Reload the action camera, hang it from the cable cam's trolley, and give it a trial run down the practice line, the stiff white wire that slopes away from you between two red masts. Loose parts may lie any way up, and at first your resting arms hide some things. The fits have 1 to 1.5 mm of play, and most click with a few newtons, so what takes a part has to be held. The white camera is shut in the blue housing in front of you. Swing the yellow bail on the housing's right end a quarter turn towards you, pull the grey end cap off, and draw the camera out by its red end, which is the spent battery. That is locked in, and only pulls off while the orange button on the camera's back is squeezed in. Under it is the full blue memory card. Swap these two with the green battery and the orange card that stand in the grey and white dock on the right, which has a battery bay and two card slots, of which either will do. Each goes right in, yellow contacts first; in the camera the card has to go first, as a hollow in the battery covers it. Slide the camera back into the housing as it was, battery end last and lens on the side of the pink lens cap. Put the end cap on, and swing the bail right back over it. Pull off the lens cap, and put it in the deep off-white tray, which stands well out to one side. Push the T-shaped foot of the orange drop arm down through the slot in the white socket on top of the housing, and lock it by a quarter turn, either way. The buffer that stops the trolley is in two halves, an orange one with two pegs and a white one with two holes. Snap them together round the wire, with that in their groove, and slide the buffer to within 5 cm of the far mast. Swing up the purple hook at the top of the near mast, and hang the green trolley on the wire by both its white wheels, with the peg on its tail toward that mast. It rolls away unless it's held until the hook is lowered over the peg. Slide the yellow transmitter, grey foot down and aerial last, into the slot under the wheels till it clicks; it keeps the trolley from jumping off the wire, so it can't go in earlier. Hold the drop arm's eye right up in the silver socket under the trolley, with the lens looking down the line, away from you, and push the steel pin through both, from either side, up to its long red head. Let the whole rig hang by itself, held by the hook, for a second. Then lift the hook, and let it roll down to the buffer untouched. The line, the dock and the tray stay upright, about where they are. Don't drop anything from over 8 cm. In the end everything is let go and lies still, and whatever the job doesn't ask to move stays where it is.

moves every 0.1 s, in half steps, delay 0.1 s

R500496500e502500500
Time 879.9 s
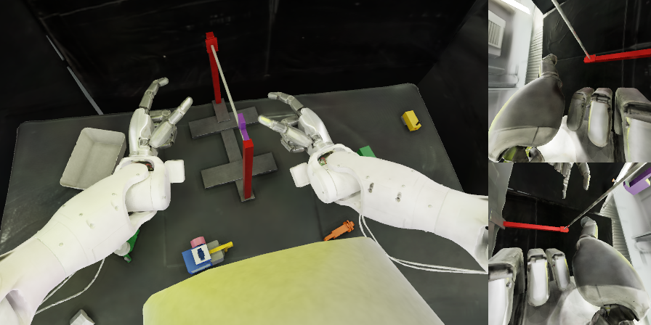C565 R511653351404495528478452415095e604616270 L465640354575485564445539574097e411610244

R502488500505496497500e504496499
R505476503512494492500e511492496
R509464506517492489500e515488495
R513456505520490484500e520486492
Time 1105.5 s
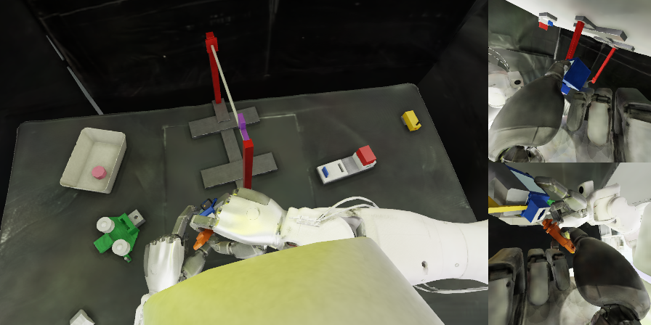C565 R481648283438579502557546431012e608617266 L477672293551540576437457565042e433643173

R496506499
R496506499502502502490
R498504500
hold
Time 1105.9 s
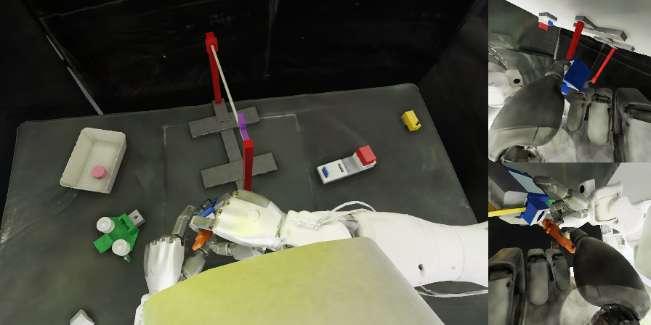C565 R481649282437577503555547431012e608618266 L477672293551540576437457565042e433643173

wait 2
R502502502
R503502505498500502490
R505502503496498501490
R505502503
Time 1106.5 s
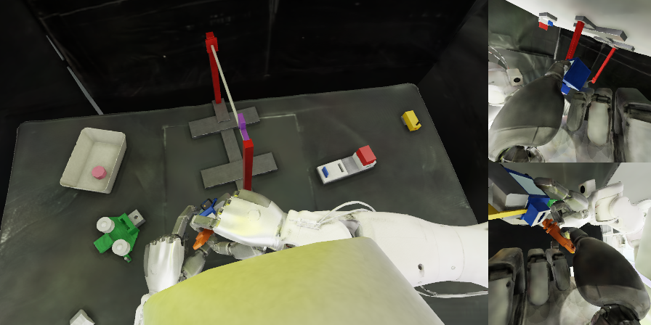C565 R481650283436577502554547430012e608618266 L477672293551540576437457565042e433643173

R503504505
R501504504
R501504504
R501504504
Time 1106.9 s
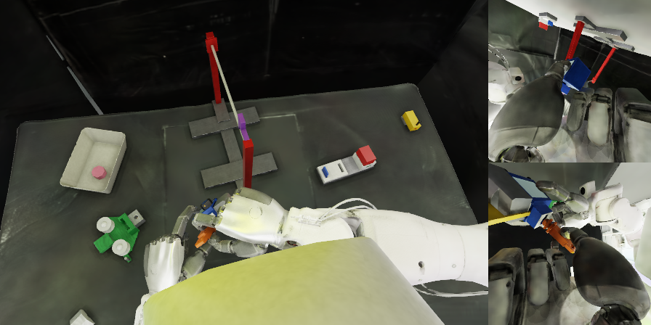C565 R482650284436577501555546430012e609618265 L477672293551540576437457565042e433643173

R500504502
R500504502
R502506502
R501506504
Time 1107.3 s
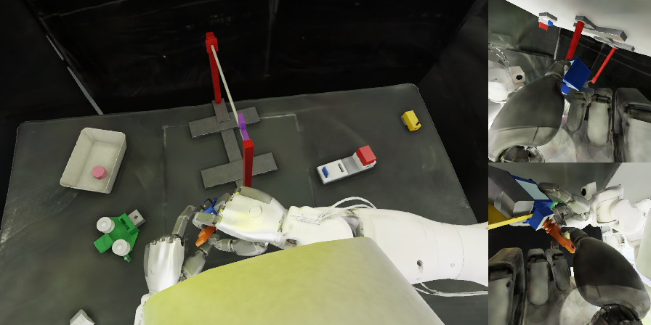C565 R482651285436577501555546430012e609618265 L477672293551540576437457565042e433643173

R501506504
hold
R502504502
R501504504
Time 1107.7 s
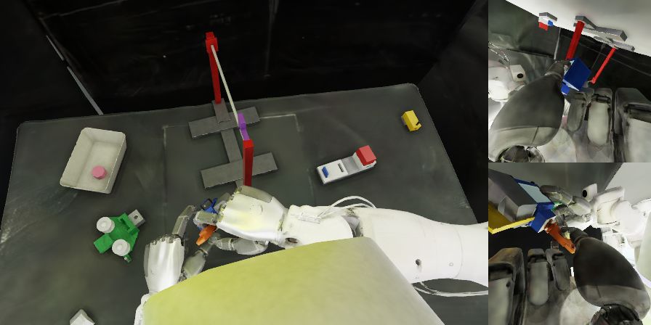C565 R482652285436577501555546430012e609618265 L477672293551540576437457565042e433643173

R501504504
hold
R500504502
R500504502
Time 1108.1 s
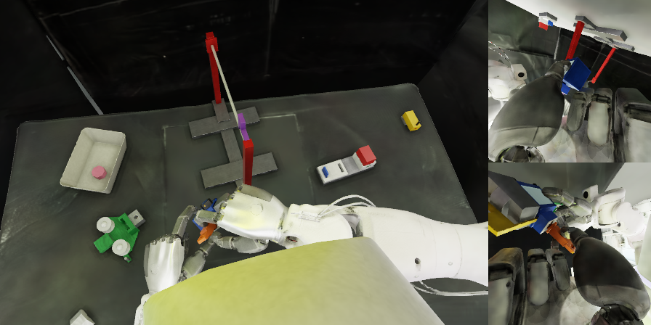C565 R482653286436577501555546430012e608618265 L477672293551540576437457565042e433643173

R500504502
R502504502
hold
hold
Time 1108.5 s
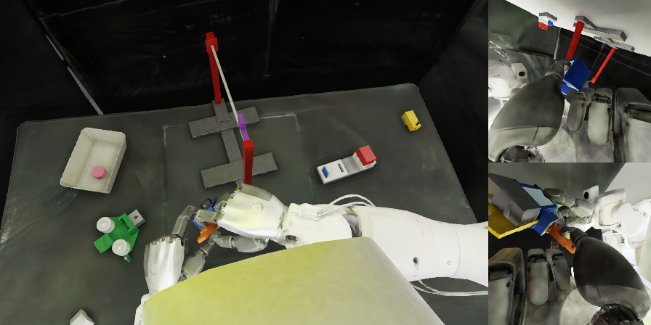C565 R482653286436577501555546430012e608618265 L477672293551540576437457565042e432643174

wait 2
R500500500499492496490 L498498502502510509490
R500500500498486489490 L495496505504522517490
R500500502497484487490 L494494509506526520490
R500500500497484487490 L494492509505524522490
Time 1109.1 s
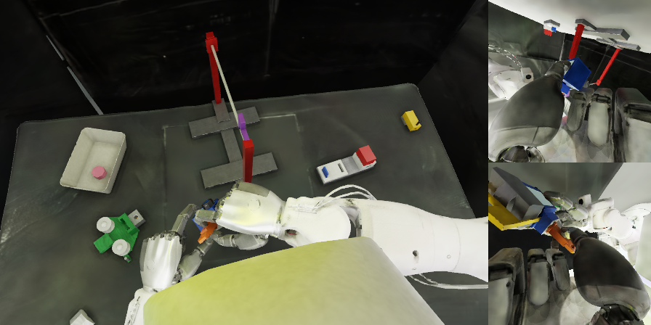C565 R482654286440580496561543434012e608617267 L476672294555543571448451570042e428641176

R500500500499484487490 L494492509505524522490
R500500500497484487490 L496492509504526519490
R500498500497484487490 L496492509504526519490
R500498500499486487490 L496490507506522520490
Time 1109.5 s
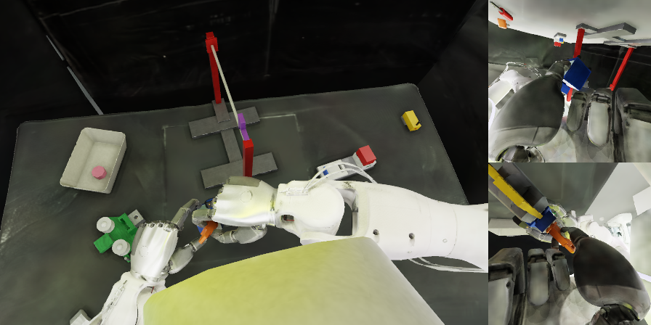C565 R482654287449585487573535441012e605614270 L475671296561550562470443576042e420638181

R498500500500492492490 L499494506504512511490
R500500500498492491490 L499496506502514511490
R500500500498488491490 L499494506503518513490e471482528
R498498500499490494490 L499492506504514511490e474482527
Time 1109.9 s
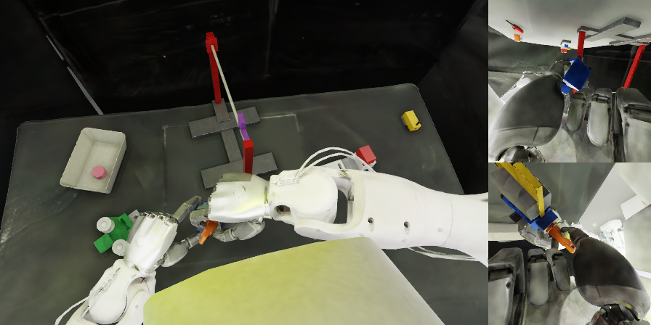C565 R482654287457588483579529446012e603612273 L475670297563555555485439578042e415636186

R498500500497492493490 L499494504504514511490
R500500500498490491490 L499494504501516513490
R500498500500490492490 L501492506501516513490
R500500502499494494490 L501494506503510507490
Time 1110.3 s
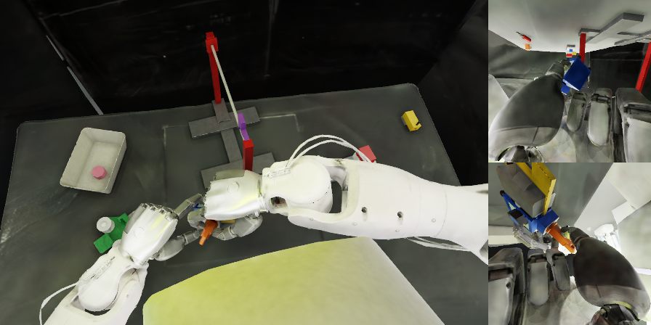C565 R482654286463590479585523452012e600611276 L475669298563560549500437577042e411633191

R500500500499494494490 L501496504505510507490
R500500500499490494490 L501494504504514511490e480482526
R500500502498490491490 L501492506501516513490e475476531
R498498502499494494490 L499494504502510509490
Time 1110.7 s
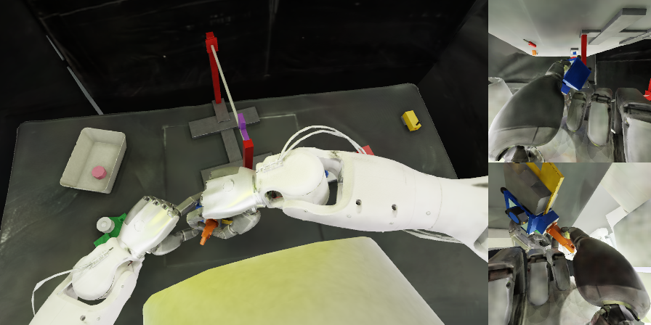C565 R482654287469592476589519457012e598609277 L475668299563564544512436576042e408631195

R498500500499494496490 L501494504503510507490
R500500500499492494490 L501494504502514511490
R500498500500490492490 L501492506504514511490e483480529
R500500500499492494490 L501494504503510507490e482478525
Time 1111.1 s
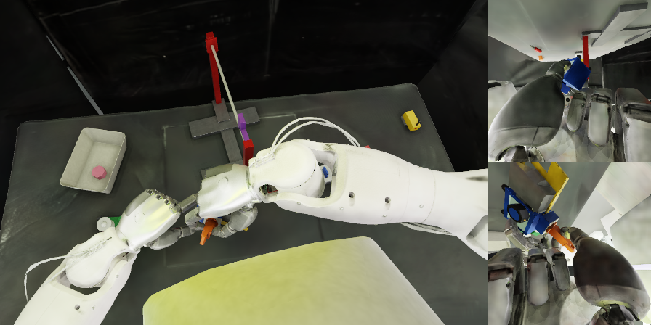C565 R482654286475593473592514462012e596608279 L475667299562568540523436573042e406629199

L499496504
hold
hold
hold
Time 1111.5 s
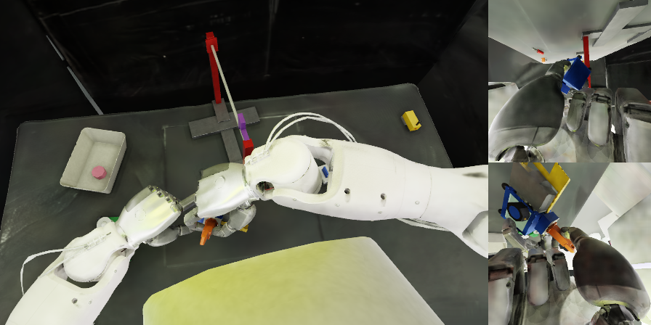C565 R482653286477593472593512465012e594607280 L475667300561569538527436572042e404626201

R500500502500500500520
R500500502500500500520
R500500500500500500515
hold
hold
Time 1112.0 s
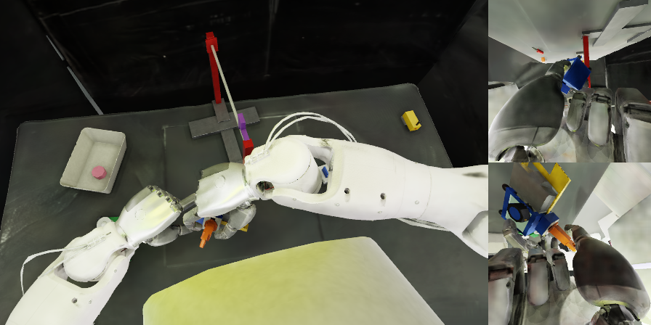C565 R482654287477593473593512464027e594607280 L475667300562569538527436572042e404626201

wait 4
R503482505
R508464510
R508456508504504501500
R508456502508506502500
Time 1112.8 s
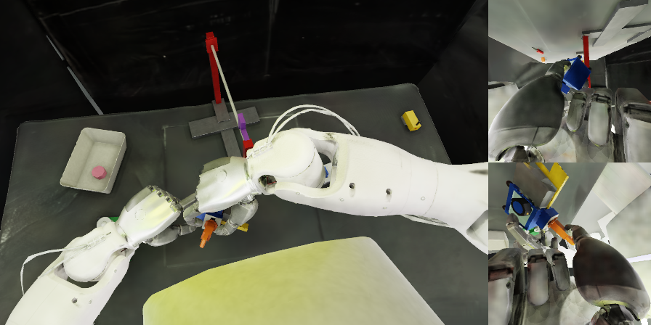C565 R483649288477593473592513464027e595606280 L475667300562569538527436572042e404626201

R505474503
R505492505498500500500
R503498505
R503498505496496499500
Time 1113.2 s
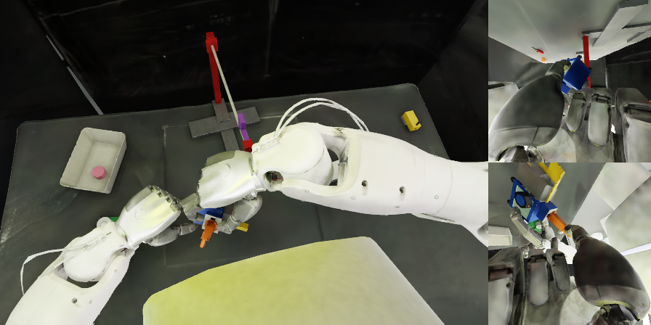C565 R484644289476594475592514462027e597604280 L475667300562569538527436572042e404626201

R503496505
R501498504
hold
hold
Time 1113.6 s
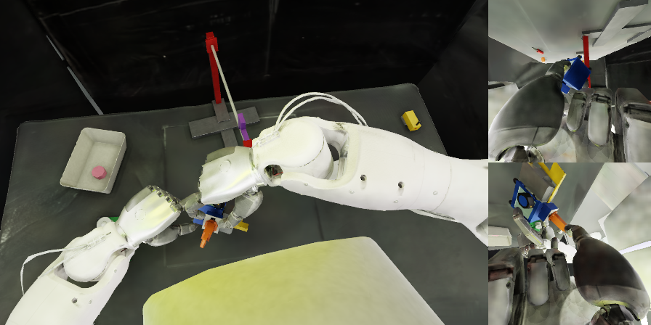C565 R485644290477593473592513464027e597603280 L475667300562569538527436572042e404626201

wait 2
L504506491494498499490e497494497
L514522466474490496490e488482489
L520546437452484496490e478468479
L521562414441482497490e476462478
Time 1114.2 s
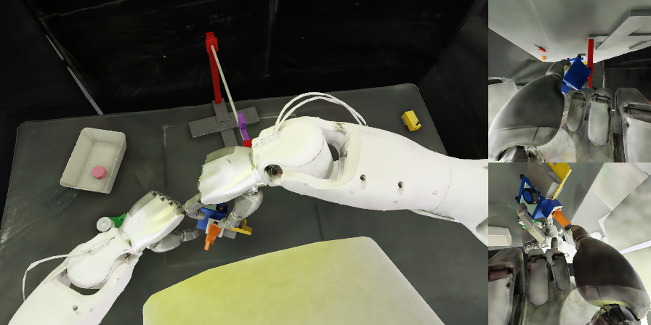C565 R485644289477593473592513464027e597603280 L477670295561572532522446581042e403624200

L516560409445482500490e478462479
L509542432463488502490e485474486
L502518472485496503490e493488494
L499504496
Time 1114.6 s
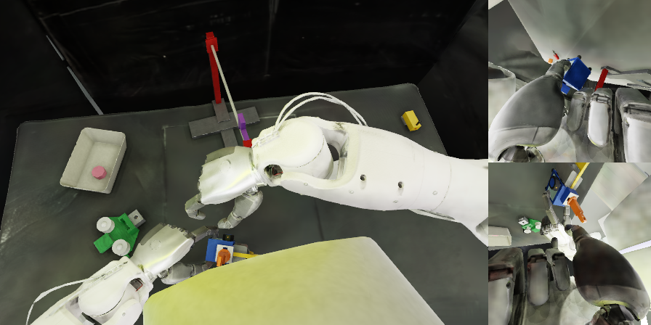C565 R485644289477593473592513464027e597603280 L480680280559580514512475596042e399618196

hold
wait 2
L510510500490498500490e505510507
L538532502471494504490e517532524
L562544499459494509490e528546541
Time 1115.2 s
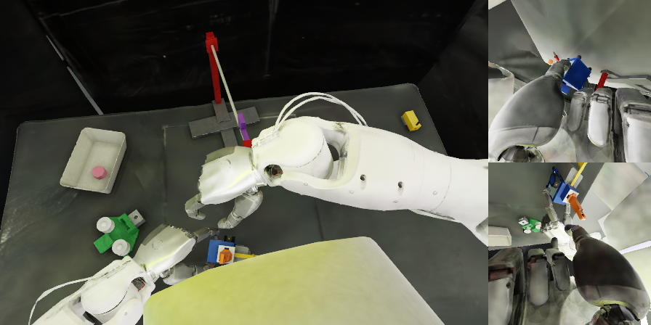C565 R485644289477593473592513464027e597603280 L482682280558581508511482598042e400619198

L554532498469498510490e525536536
L525510499489500506490e511516517
L504500499
hold
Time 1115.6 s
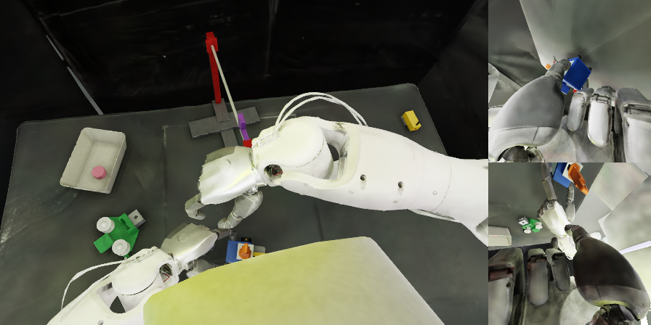C565 R485644289477593473592513464027e597603280 L490687279553585495510500600042e403625203

hold
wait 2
L500506500
L500512502498500498490
L502516500
